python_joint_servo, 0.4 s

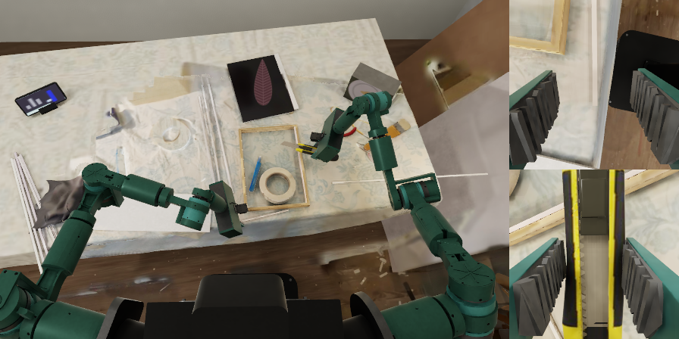R joints -46 73 85 -71 32 108 -52, 540 -244 76, 2 24 -97, 95 -31 -6, 35. L joints 14 84 2 -99 -67 75 -33, 308 29 61, 6 -26 -96, -97 -24 0, 47. Camera 2 -15 1155, 40 -1 -92, -1 -100 1
right.servo_j([-0.809, 1.281, 1.478, -1.232, 0.556, 1.888, -0.906])
right.gripper.move(0.035)
left.servo_j([0.244, 1.467, 0.030, -1.727, -1.168, 1.309, -0.584])
left.gripper.move(0.047)

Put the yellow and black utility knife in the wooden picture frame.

right.servo_j([-0.771, 1.595, 1.482, -1.100, 0.230, 1.700, -0.624])
right.gripper.move(0.019)
